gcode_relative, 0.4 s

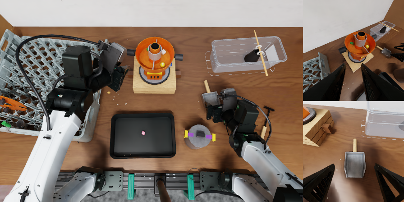R 313 -236 69, 77 16 -62, 20 -98 0, 89. L 370 131 268, 68 -49 -54, -58 -81 1, 34. Camera 64 35 789, 33 1 -94, 1 -100 0

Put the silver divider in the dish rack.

T1 G91 G1 X0.0 Y0.0 Z0.0 A0.0 B0.0 C0.0 S89.9
T2 G91 G1 X18.9 Y-42.7 Z8.6 A0.5 B1.0 C-2.4 S34.7
